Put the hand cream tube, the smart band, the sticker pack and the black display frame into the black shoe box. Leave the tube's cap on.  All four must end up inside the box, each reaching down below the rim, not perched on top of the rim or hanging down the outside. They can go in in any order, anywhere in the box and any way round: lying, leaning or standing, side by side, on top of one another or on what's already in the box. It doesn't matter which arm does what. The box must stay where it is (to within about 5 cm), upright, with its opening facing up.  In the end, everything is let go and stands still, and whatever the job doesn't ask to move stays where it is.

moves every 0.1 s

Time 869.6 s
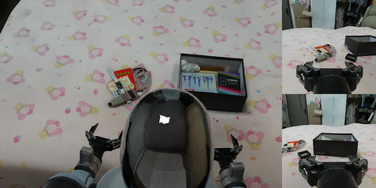C554 R576758394497529596600501503104e574733230 L474761404527531591596499472104e435734249

L499505513496506503493
L497509526493512506494
L490509546491519510484e437516580
L489515555487524512487e424505606
L484515565486525515480
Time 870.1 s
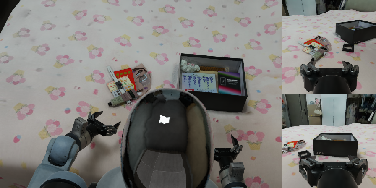C554 R576758394497529596600501503104e574733230 L474768421548553570581503442086e413736281

L485517566485526515486
L485516562486524513482
L483516558487521513488e484455608
L487513543491515509489e498465579
L487508533494510507494
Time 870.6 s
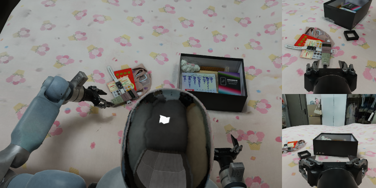C554 R576758394497529596600501503104e574733230 L469776445556575535552501415064e399721331

L493506515496504504500
L498501507
hold
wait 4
L510511505
L519522510
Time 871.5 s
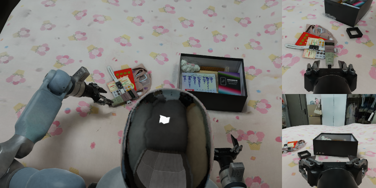C554 R576758394497529596600501503104e574733230 L471779450555577533551500414063e403720338

L522526510
L516524510
L512521509
L512519507
L506510504500499499494
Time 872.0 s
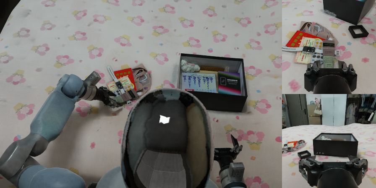C554 R576758394497529596600501503104e574733230 L479790454555577533551500414062e411725343

L501502502500499499494
L498499501500500500487
L498499501500500500487
L499499500500500500487
L499499500500500500487e495495501
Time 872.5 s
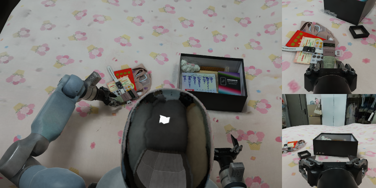C554 R576758394497529596600501503104e574733230 L479791454555577533552499414044e411725343

L499499500500500500487e495494502
L499499501501500501487
L501489500500500500487
L501478499500500500494
L500463502501500500494
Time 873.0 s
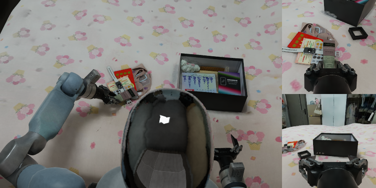C554 R576758394497529596600501503104e574733230 L478786454555577533552499415038e409722343

L501455502501501499494
L502456502501501499504
L501462501
L502478500
L502492500e495492502
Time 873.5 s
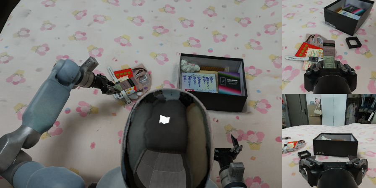C554 R576758394497529596600501503104e574733230 L479769454555576533551500414038e405718345

Le496494501
hold
hold
hold
hold
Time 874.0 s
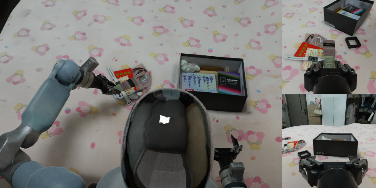C554 R576758394497529596600501503104e574733230 L479770454555577533551500414038e404716345

hold
hold
hold
L514495502498498499500
L529490503497496497500
L545485505496495497500
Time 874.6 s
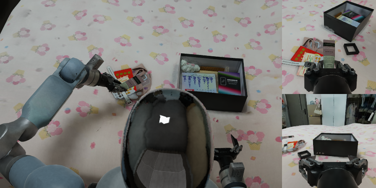C554 R576758394497529596600501503104e574733230 L488766455558575533556494417038e403708351

L553484505494494497500
L563484506494494496500e518454541
L566486507494493496500
L568491507493493495500
L568493508493492494500
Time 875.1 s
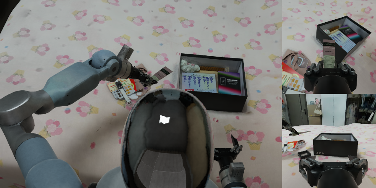C554 R576758394497529596600501503104e574733230 L521759459561572532565477428038e414692369

L568497509493491494500
L569499509493491494500e550507523
L570499509493491493500
L569499510493491493500
L568507509492491493500
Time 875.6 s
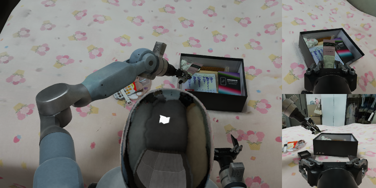C554 R576758394497529596600501503104e574733230 L558757463565569533572460443038e440697379

L565516510492491493500
L551530508494493495500e555507504
L538540507495494497500e548505500
L518541507497496499500
L510534504498497499500
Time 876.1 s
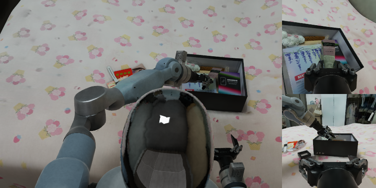C554 R576758394497529596600501503104e574733230 L580771465567566534573450453038e464701380

L500530504
L500525501
L500515500500500500514
L499507500500500500514e502495502
L500501499500500500511e501493503
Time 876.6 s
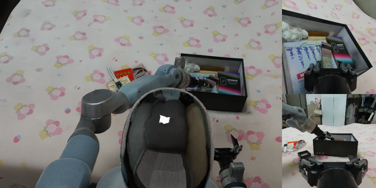C554 R576758394497529596600501503104e574733230 L581779466567566534573449455049e469703379

hold
hold
hold
hold
hold
L493488500500498502500
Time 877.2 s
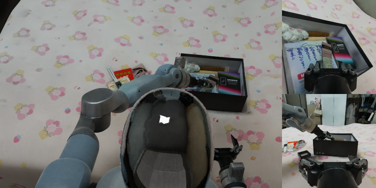C554 R576758394497529596600501503104e574733230 L579779466566567535574451455050e467702379

L486474500500495503500
L477454500501493503500
L470445498501492504500
L457452498501486506500
L447462497501482509500
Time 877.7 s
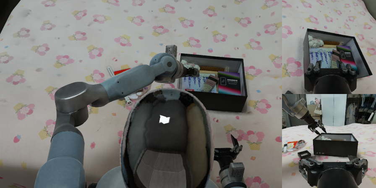C554 R576758394497529596600501503104e574733230 L559761467548574548588460474050e449697381

L440480493501481510500
L438488496502481510500
L434497495500480510500
L434499495500480510500
L434505497501480511500e486510492
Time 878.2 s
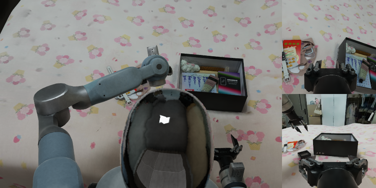C554 R576758394497529596600501503104e574733230 L523757467510579560597480510050e436696378

L435513497500480511500e490513492
L438526495499481509496
L437530498500482509500
L443535497500484509500
L450534498500485508500
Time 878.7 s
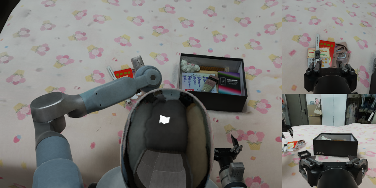C554 R576758394497529596600501503104e574733230 L492770465478578559591495541048e432702375

L464526499499489506500
L475519500499493504500
L489508500500497502500
L496503499e500496502
Le500495502
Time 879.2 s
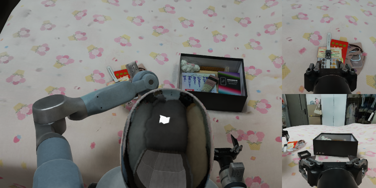C554 R576758394497529596600501503104e574733230 L483777464469577556587501548047e433703374

L500498502
hold
hold
L494509510
L487519518501501500500
L484524518
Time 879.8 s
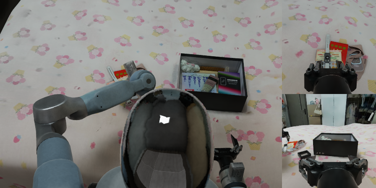C554 R576758394497529596600501503104e574733230 L481781470470576557588499547047e433704374

L487524514
L491521513
L493519511
L495512505499500500494
L498504500500501500494
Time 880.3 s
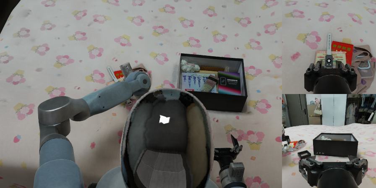C554 R576758394497529596600501503104e574733230 L477788475470576557588500547045e436706374

L500501499500501500487
L500501499500500500487
L502501499500500500487
L502501499500500500487e501495503
L501500499500500500487e501494503
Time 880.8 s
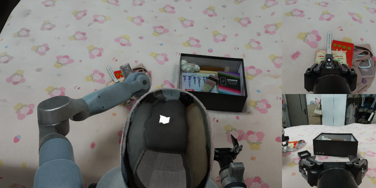C554 R576758394497529596600501503104e574733230 L477789474470576557588500547026e435705374

L500497502500500500487
L501488501500500500487
L500479500500500500494
L501465501500500500494
L500457500500500500494
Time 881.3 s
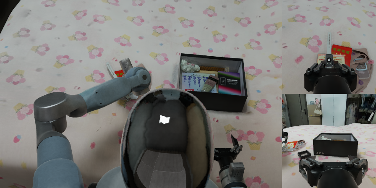C554 R576758394497529596600501503104e574733230 L477779474469577556588501547026e433701375

L502457501501500499504
L502463501
L501481500
L501493500
L499501498
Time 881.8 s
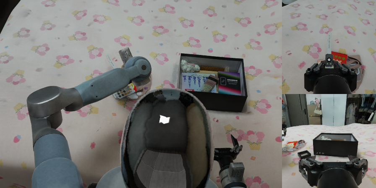C554 R576758394497529596600501503104e574733230 L477767475470576558588499547026e431696376

L499501498
L499501498
L499502498
hold
hold
hold
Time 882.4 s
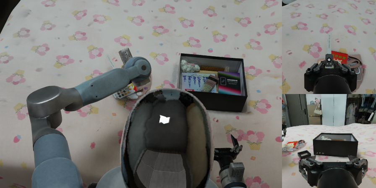C554 R576758394497529596600501503104e574733230 L477768475470576557588500547026e430696376

hold
L514495500500506500500
L528490500500512500500
L548483501501519499500
L560480501502523499500
L568479500502525500500
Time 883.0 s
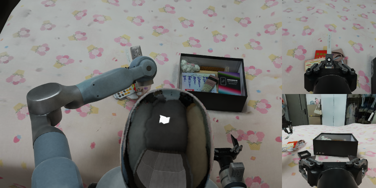C554 R576758394497529596600501503104e574733230 L497761475488576564598499520026e432693378

L571481499502526500500
L572484499502527499500
L570487499502527499500e517499505
L569488500502526500500e521498506
L569491500501526500500
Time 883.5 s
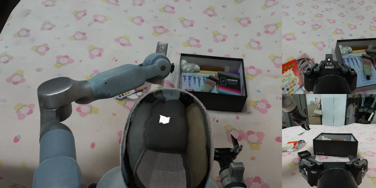C554 R576758394497529596600501503104e574733230 L535754474522573564595498470026e441689381

L568490501502526500500
L565490502502525500500
L562496502502527500500
L558500503502528500500e539475508
L537516506501518501500e537485504
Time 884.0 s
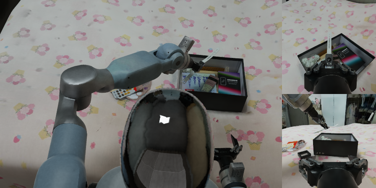C554 R576758394497529596600501503104e574733230 L569751473552571548569498428026e457682385

L522525509502509502500
L509542505501505501500
L502550502500504500500
L496547501
L497536501500501501500
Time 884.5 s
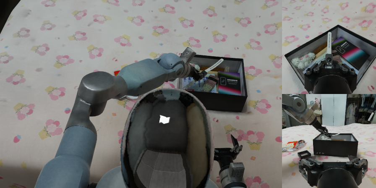C554 R576758394497529596600501503104e574733230 L573770474556570544562500422026e467687384

L500526500
L499524500
L499514501499500500514
L500506500499500500512
L500501501500499500509
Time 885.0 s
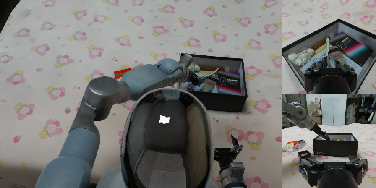C554 R576758394497529596600501503104e574733230 L573777475556571544562500421036e471691383

hold
L502501498
L501501498
hold
hold
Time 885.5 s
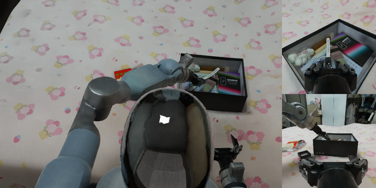C554 R576758394497529596600501503104e574733230 L573777475556571544562500422037e470691383

hold
hold
L489490497502500504500
L478480495504500508500
L468464492506501511500
L462457488507501513500
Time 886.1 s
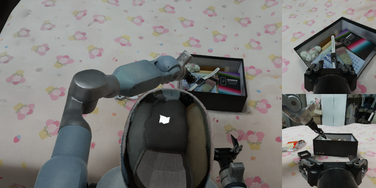C554 R576758394497529596600501503104e574733230 L561769473545575549563513423037e459683385

L454458484509502515500
L449462481510502517500
L443484480510501520496e467466497
L442502479510501521500e476473497
L440523479510501521495
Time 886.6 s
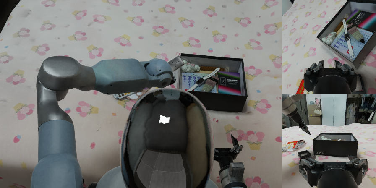C554 R576758394497529596600501503104e574733230 L532759466519575563552547429034e441669385

L441532481509501519500
L441538480508501519500
L440536481508500519500e493503498
L439533481509500520500e498501499
L438529482510500521500
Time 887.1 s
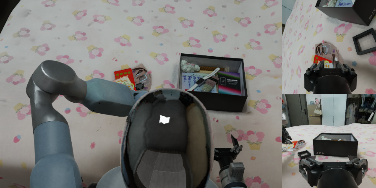C554 R576758394497529596600501503104e574733230 L501775458493564576531574440032e436671383

L444526482508500518494
L447524483507500516494e501509500
L461516489505500512500e507502502
L474511492503501509500
L489504497502501505500
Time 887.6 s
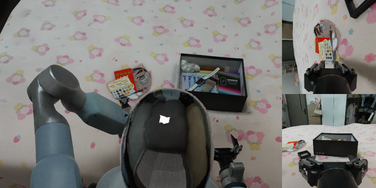C554 R576758394497529596600501503104e574733230 L481783452480553582513585448026e437675383

L496503498e505499501
Le504497501
L500498502
L499498502
L499498502
